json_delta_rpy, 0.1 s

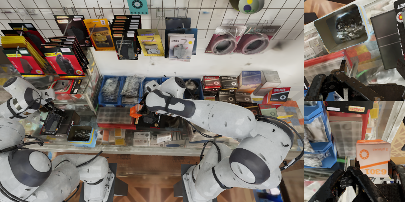R 343 57 272, 0 60 -80, -100 1 0, 47. L 299 519 247, -3 -22 -98, 37 90 -21, 88. Camera -126 -31 1190, 49 1 -87, 2 -100 -1

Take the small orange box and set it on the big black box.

{"right": {"grip": 0.09}, "left": {"position": {"x": 1.1, "y": -24.5, "z": 6.9}, "rotation": {"roll": -2.7, "pitch": -2.0, "yaw": -3.3}}}
